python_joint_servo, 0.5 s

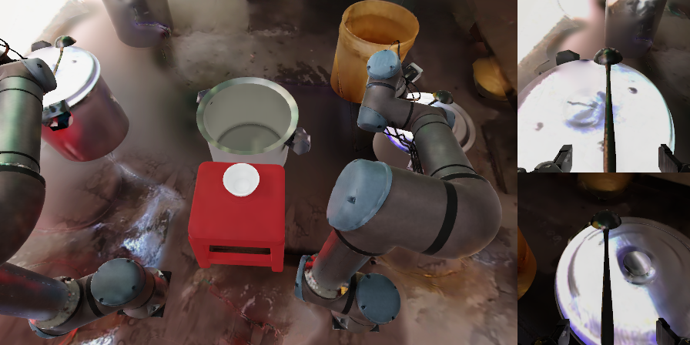R joints 75 -83 106 -141 -116 -143, 592 -472 270, 28 -53 -80, -85 -52 4, 88. L joints 117 -88 95 -135 -102 193, 539 692 400, 62 8 -78, 16 -99 3, 87. Camera -109 -29 996, 50 2 -86, 6 -100 1
right.servo_j([1.314, -1.449, 1.859, -2.454, -2.031, -2.492])
right.gripper.move(0.088)
left.servo_j([2.042, -1.532, 1.658, -2.359, -1.787, 3.373])
left.gripper.move(0.087)

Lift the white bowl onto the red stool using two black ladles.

right.servo_j([1.316, -1.452, 1.855, -2.450, -2.032, -2.490])
left.servo_j([2.042, -1.534, 1.656, -2.356, -1.787, 3.373])
left.gripper.move(0.088)
